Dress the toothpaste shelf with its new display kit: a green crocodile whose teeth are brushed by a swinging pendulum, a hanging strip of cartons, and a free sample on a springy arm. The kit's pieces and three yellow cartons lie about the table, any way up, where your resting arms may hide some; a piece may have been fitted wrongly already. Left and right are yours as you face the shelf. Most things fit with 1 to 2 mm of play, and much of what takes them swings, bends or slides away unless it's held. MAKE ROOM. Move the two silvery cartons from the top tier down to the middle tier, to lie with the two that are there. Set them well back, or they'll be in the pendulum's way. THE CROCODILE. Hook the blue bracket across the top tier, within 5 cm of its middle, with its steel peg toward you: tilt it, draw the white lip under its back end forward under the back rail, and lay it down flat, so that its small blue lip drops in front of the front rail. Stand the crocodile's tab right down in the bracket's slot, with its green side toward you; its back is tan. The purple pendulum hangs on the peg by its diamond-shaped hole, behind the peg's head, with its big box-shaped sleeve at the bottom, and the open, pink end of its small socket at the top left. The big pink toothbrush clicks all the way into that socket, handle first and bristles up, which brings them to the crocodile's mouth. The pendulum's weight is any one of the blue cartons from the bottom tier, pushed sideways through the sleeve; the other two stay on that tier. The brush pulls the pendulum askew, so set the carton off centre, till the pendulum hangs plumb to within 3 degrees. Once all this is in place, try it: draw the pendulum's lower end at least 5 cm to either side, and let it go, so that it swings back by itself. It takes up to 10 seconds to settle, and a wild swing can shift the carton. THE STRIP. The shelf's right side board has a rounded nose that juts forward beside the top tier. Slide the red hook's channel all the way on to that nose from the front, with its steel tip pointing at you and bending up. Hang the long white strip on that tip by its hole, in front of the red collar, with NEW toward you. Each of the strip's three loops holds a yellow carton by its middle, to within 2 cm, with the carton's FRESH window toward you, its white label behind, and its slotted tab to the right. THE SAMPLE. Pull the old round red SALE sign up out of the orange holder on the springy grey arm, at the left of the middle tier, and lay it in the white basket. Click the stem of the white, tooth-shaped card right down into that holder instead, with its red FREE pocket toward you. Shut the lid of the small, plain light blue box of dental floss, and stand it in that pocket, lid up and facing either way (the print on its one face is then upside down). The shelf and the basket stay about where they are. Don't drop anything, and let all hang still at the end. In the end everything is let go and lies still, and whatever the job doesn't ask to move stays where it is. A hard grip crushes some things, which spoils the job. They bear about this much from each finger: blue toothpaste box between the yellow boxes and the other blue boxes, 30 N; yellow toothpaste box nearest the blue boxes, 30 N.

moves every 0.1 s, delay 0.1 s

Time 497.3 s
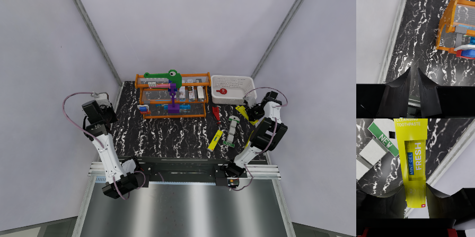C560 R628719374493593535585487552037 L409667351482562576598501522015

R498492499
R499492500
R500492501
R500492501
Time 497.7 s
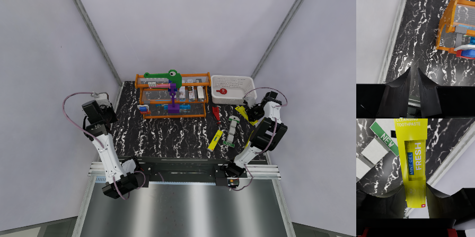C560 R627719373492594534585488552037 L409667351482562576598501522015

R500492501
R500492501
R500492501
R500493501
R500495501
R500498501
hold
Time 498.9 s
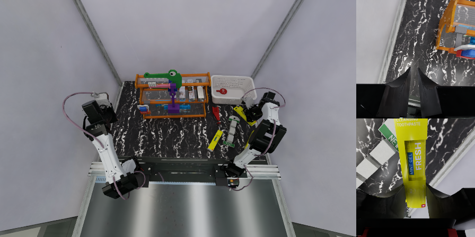C560 R621718371492593535584487552037 L409667351482562576598501522015

R464502496502514500490
R466505494502515500490
R477505497501514500490
R476505496501514500490
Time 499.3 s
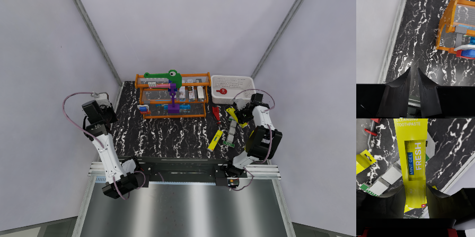C560 R607718368494594535587488547037 L409667351482562576598501522014

R474504497502514500490
R467506494501514500490
R473504496502512500490
R475503498502513500490
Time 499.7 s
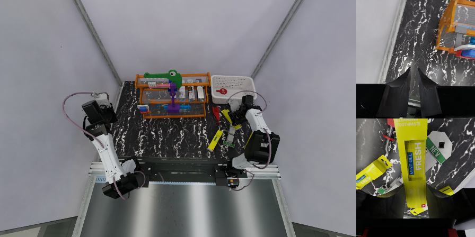C560 R596720365495594534590489541036 L409667351482562576598501522014

R474504497502514500490
R467506495501515500490
R473505497502512501490
R474505498502514501490
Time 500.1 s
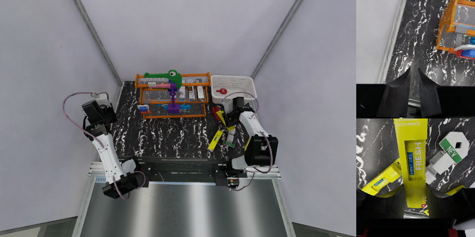C560 R585721362497594534593490536036 L409667351482562576598501522014

R473505498502515500490
R467506496502516500490
R472505498502512500490
R474505498503514501490
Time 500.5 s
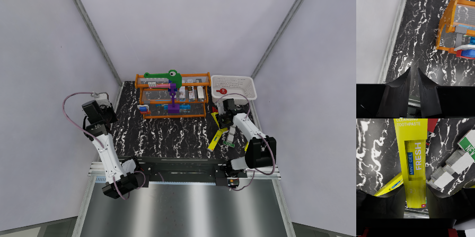C560 R574722359497594533595492531036 L409667351482562576598501522014

R473504499503515500490
R467505497503516500490
R472504499503513501490
R473506500502514501490
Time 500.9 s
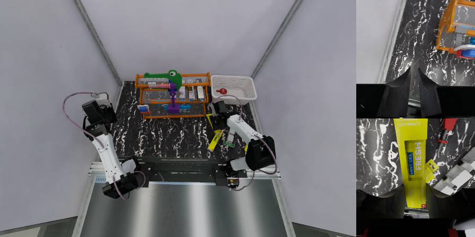C560 R563722356498594534597493525036 L409667351482562576598501522014

R472507500502515500490
R465509499502515500490
R470509500501512500490
R471508503501514500490
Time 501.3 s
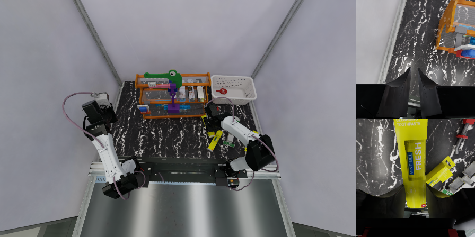C560 R553723352499594533598495519036 L409667351482562576598501522014

R469506506502514500490
R461505507503514500490
R466502507503512500490
R467502507503513500490
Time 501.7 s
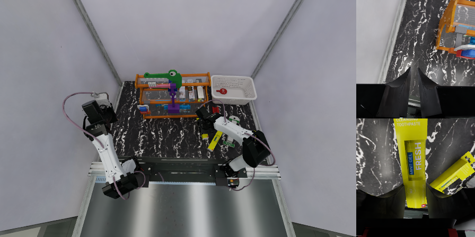C560 R542726350499595531599496514036 L409667351482562576598501522014

R467503507503514499490
R461505505503513499490
R469506505503511498490
R470506504503511498490
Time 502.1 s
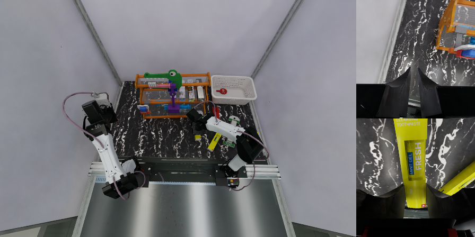C560 R531727348500595531600498508037 L409667351482562576598501522014

R469506505503513498490
R460506504503513498490
R468506504503510498490
R470506503502511498490
